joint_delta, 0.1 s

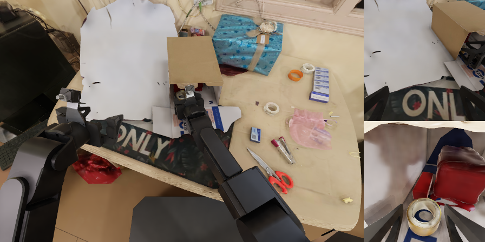R joints -10 -6 24 -71 1 -6 6, 621 21 48, 92 31 -22, 32 -95 0, 58. L joints -16 -18 8 126 24 -10 -51, 455 242 172, 84 -22 -50, -25 -97 0, 99. Torso joints 58. Base. Camera 218 27 552, 49 0 -87, 0 -100 0

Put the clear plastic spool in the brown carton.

R523502504468504499510501 B500500500
